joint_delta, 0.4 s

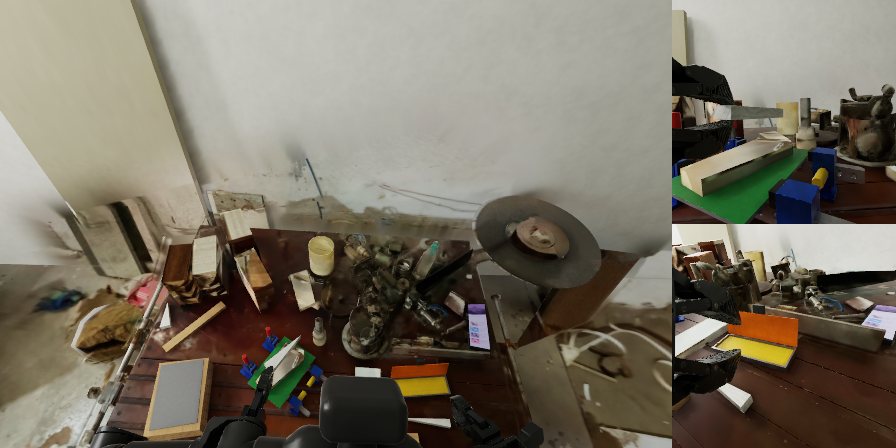R joints -88 -146 131 -147 -136 16 -8, 230 -297 116, 72 36 -60, -54 -25 -80, 33. L joints 22 82 -65 -153 -34 70 56, 281 254 137, 99 -13 -8, -7 5 -100, 18. Camera -92 34 1226, 68 4 -74, 7 -100 1

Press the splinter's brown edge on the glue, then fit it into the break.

R500500500500500500500501 L607497436509401567521482
